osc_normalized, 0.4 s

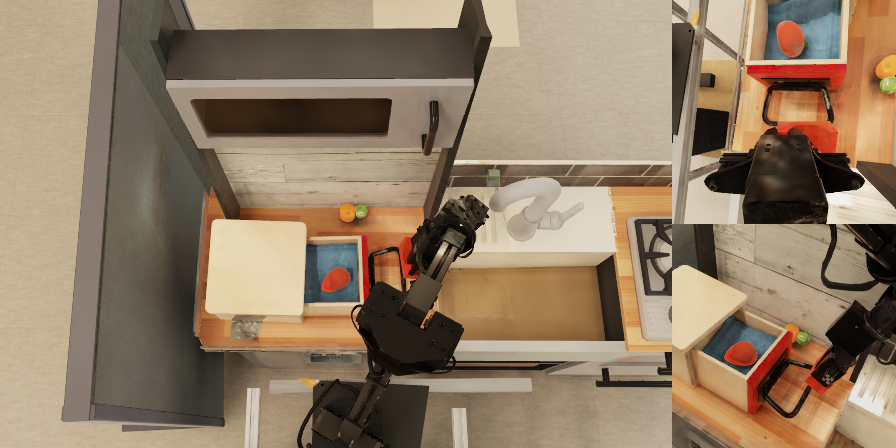R 250 -103 105, -26 38 -89, 97 11 -23, 13. Camera 1 -1 1062, 31 3 -95, 2 -100 -2

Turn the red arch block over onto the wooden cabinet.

[-0.052, 0.159, 0.208, 0.175, 0.316, -0.284, 1.00]
